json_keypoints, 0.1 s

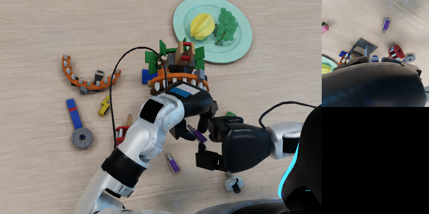R 193 -4 155, 39 29 -88, -59 81 0, 22, tips -33 70 132, -34 98 125, -59 42 53. L 217 13 142, -51 -37 -78, 59 -81 0, 13, tips 24 74 117, 24 95 119, 54 44 49. Camera 6 210 728, 41 -20 -89, -6 -98 19
{"right": {"points": [146.5, -37.9, 260.0, 205.6, -20.7, 154.8, 180.9, 13.5, 155.0], "thumb": [-33.4, 70.4, 132.3], "index": [-34.2, 98.3, 125.1], "middle": [-59.2, 42.2, 53.2]}, "left": {"points": [277.5, 56.7, 236.1, 226.5, -0.9, 142.5, 206.9, 26.1, 142.5], "thumb": [23.5, 73.9, 116.7], "index": [23.8, 95.1, 118.9], "middle": [54.4, 44.3, 48.7]}}

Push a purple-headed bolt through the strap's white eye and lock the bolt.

{"right": {"points": [148.8, -36.1, 252.8, 210.6, -22.1, 148.1, 182.5, 16.7, 147.7], "thumb": [-33.3, 71.0, 132.2], "index": [-34.1, 98.2, 125.1]}, "left": {"points": [277.6, 56.5, 236.1, 222.6, 4.4, 142.5, 210.9, 20.6, 142.6], "index": [23.8, 95.2, 118.9]}}
